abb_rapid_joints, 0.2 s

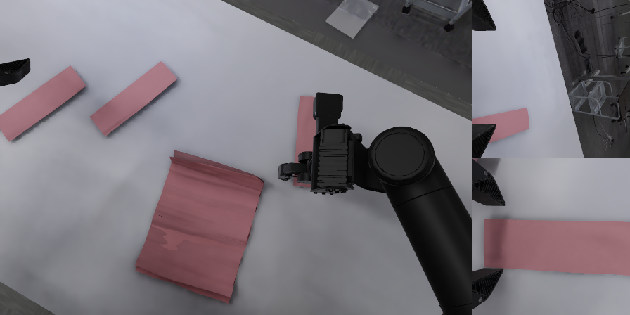R joints -65 -36 80 -79 -129 65 -58, 420 -154 15, 1 0 -100, 38 -92 0, 80. L joints 22 24 44 -132 3 54 -65, 369 438 188, 74 -32 -59, -40 -92 0, 108. Camera 270 -54 748, 15 8 -98, 47 -88 0
T_ROB_R: MoveAbsJ [-64.6,-35.6,79.5,-78.7,-129.0,64.7,-58.2], vmax, fine, tool0;
T_ROB_R: g_MoveTo 80.4;
T_ROB_L: MoveAbsJ [21.6,24.4,44.5,-132.1,2.6,54.4,-64.7], vmax, fine, tool0;
T_ROB_L: g_MoveTo 108.0;

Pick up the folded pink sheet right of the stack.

T_ROB_R: MoveAbsJ [-64.3,-35.3,79.7,-78.2,-128.5,64.7,-57.7], vmax, fine, tool0;
T_ROB_R: g_MoveTo 80.0;
